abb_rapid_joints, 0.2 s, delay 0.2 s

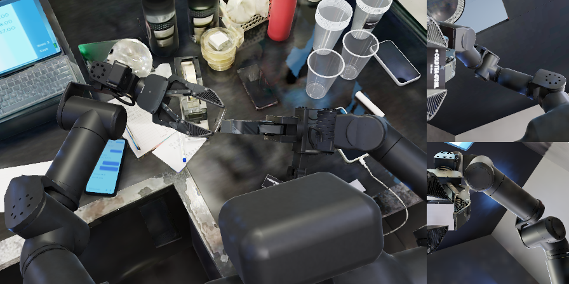R joints -19 -43 29 -100 85 -35 -46, 394 -12 239, 10 95 30, -59 -18 78, 33. L joints -60 24 -63 -59 59 -31 -100, 404 2 255, -61 -79 -2, -72 57 -41, 53. Camera -27 110 981, 46 -11 -88, -23 -97 0
T_ROB_R: MoveAbsJ [-19.2,-43.0,29.0,-100.5,85.4,-35.4,-45.8], vmax, fine, tool0;
T_ROB_R: g_MoveTo 32.6;
T_ROB_L: MoveAbsJ [-60.3,24.4,-63.0,-58.8,59.5,-31.0,-100.2], vmax, fine, tool0;
T_ROB_L: g_MoveTo 53.5;

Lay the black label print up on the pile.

T_ROB_R: MoveAbsJ [-19.3,-42.9,28.9,-100.6,85.7,-35.3,-46.0], vmax, fine, tool0;
T_ROB_R: g_MoveTo 47.8;
T_ROB_L: MoveAbsJ [-60.3,24.4,-63.0,-59.0,59.5,-31.0,-100.1], vmax, fine, tool0;
T_ROB_L: g_MoveTo 47.4;
